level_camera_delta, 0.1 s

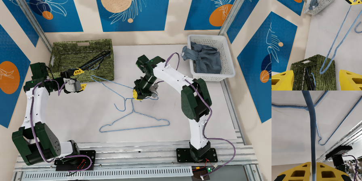R -6 836 441, -47 83 -31, 34 -15 -93, 4. L -261 709 478, 79 36 49, 10 72 -69, 53. Camera 971, -1 87 50, 100 1 0

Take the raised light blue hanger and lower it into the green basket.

R499484497496499505496 L522523466504506510501
